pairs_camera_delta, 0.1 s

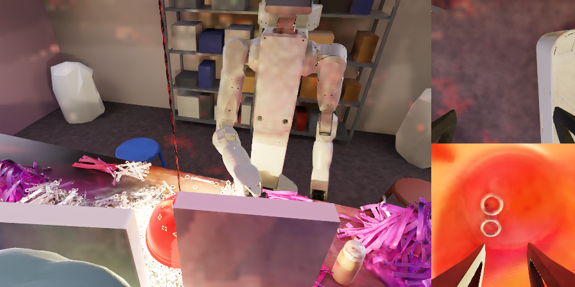R 149 399 919, 4 98 20, -38 20 -90, 39. L 599 497 1584, 3 92 40, -92 -13 37, 89. Base. Camera 986, 0 -82 -57

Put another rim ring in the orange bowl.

R: position x=-1 y=-52 z=-7 rotation rx=-0.5 ry=+0.0 rz=+0.0 grip=+1 | base forward=+0 left=+0 turn_left=+0.0
